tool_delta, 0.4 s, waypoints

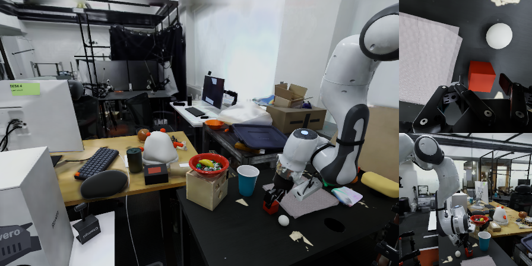R 311 552 655, -11 97 20, -84 2 -54, 67. Camera 597, 0 35 94, 100 0 0

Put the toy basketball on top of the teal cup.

R514505454498499499501
